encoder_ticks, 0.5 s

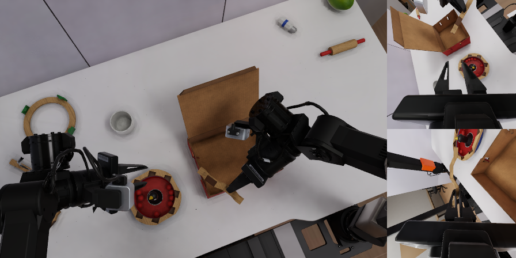R joints 34 99 -69 34 52 23, 193 -43 149, -23 80 -56, 26 -50 -83, 6. L joints -16 104 -95 63 -49 101, 279 120 189, -5 -77 -64, -85 36 -38, 29. Camera 171 51 843, 24 -9 -97, -36 -93 0
2434,3171,1267,2429,2636,2308,6,1865,3235,966,2766,1496,3193,29

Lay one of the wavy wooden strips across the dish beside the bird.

2540,3297,1123,2441,2714,2396,0,1712,3165,1003,2810,1599,3300,28
